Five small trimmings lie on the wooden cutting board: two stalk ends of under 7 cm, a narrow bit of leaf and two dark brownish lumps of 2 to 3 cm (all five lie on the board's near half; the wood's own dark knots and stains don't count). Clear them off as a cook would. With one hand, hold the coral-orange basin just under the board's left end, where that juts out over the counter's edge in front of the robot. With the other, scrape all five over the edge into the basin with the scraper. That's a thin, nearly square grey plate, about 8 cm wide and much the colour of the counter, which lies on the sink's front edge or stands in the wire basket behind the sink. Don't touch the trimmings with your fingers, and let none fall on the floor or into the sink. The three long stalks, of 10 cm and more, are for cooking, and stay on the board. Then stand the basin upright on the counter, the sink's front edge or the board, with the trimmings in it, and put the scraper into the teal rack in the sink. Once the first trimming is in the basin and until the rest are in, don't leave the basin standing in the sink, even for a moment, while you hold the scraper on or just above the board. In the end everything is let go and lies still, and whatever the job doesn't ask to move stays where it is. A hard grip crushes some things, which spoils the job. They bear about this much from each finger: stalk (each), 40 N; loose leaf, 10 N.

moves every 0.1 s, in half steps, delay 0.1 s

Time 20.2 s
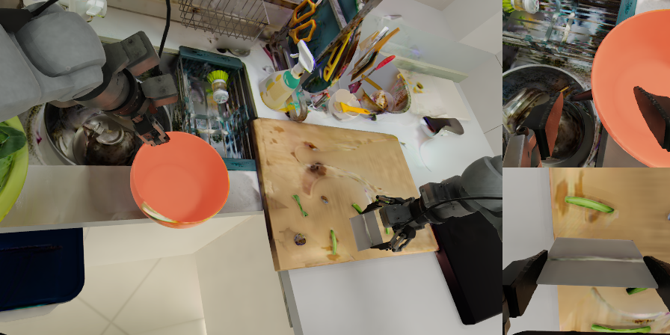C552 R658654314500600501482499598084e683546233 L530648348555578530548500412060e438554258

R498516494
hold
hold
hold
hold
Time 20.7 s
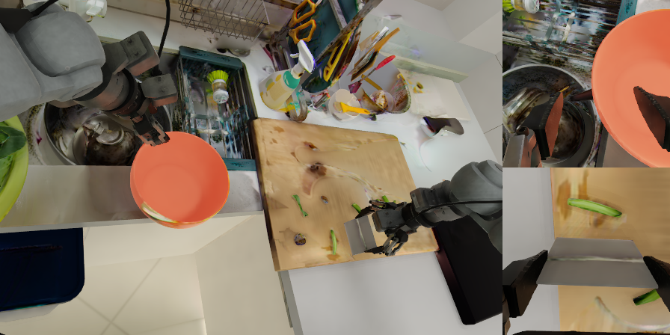C552 R658658312500600500482500598084e684546235 L530648348555578530548500412060e438554258

hold
L508518504
L514536509
L518548507
L518546509
L518542509
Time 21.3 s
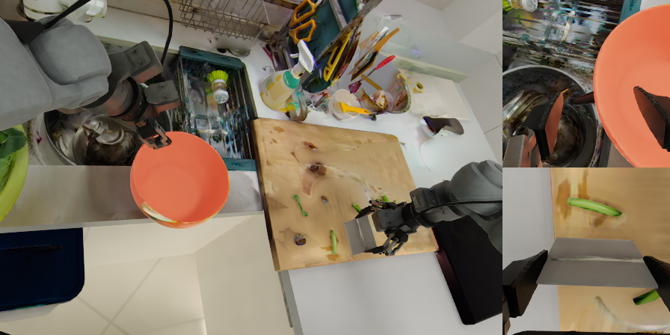C552 R658658313500600500482500598084e684546235 L533654350555578530548500412060e440556262

L518538509
L518536509
L520536509
L512522505500500500460
L506508500500500500460
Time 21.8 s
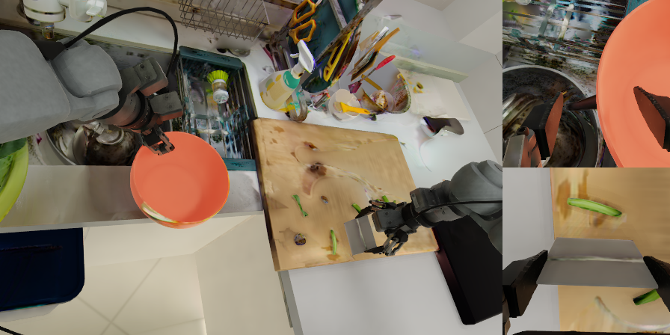C552 R658658313500600500482500598084e684546235 L536663352554578530548500412055e443560268

L502500500500500500460
L502500500500500498469
L502500500500500498480
L502500500500500500493
L500500500500500500494
